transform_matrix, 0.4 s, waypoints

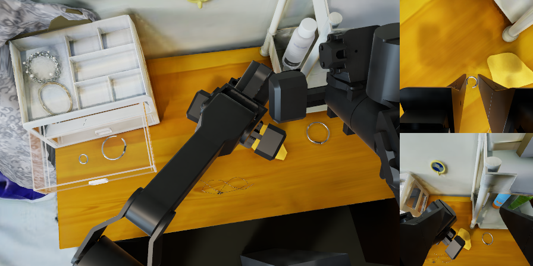R 351 -226 287, 76 2 -65, 1 -100 -2, 86. L 361 -134 37, 25 -20 -95, -63 -77 0, 15. Camera 146 -14 754, 29 -5 -96, -19 -98 0
right matrix: 0.647 0.012 0.762 0.351 -0.009 -1.000 0.023 -0.226 0.762 -0.021 -0.647 0.287; gripper: 0.086
left matrix: 0.734 -0.633 0.248 0.361 -0.601 -0.775 -0.198 -0.134 0.318 -0.003 -0.948 0.037; gripper: 0.015

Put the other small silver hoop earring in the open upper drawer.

right matrix: 0.646 0.011 0.763 0.351 -0.009 -1.000 0.023 -0.225 0.763 -0.022 -0.646 0.287
left matrix: 0.852 -0.412 0.323 0.359 -0.400 -0.911 -0.105 -0.042 0.337 -0.039 -0.941 0.134; gripper: 0.010
